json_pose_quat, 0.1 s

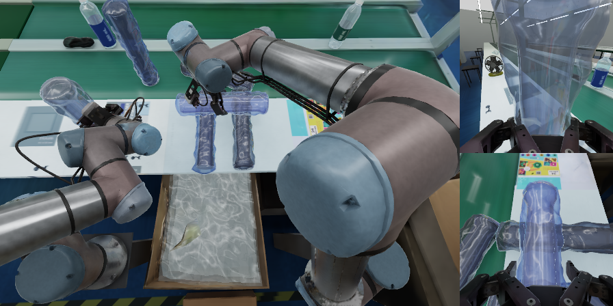R 526 -18 101, 0 -34 -94, -100 1 0, 88. L 428 414 169, 46 78 -42, 86 -51 0, 63. Camera 76 -8 743, 36 -4 -93, -3 -100 3
{"right": {"position": [0.526, -0.018, 0.101], "rotation": [0.120, 0.694, -0.699, 0.122], "gripper": 0.088}, "left": {"position": [0.428, 0.414, 0.169], "rotation": [0.267, -0.731, -0.420, -0.467], "gripper": 0.063}}

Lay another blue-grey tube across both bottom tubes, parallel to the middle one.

{"right": {"position": [0.526, -0.019, 0.109], "rotation": [0.119, 0.694, -0.699, 0.122], "gripper": 0.087}, "left": {"position": [0.428, 0.414, 0.173], "rotation": [0.266, -0.731, -0.420, -0.467], "gripper": 0.023}}
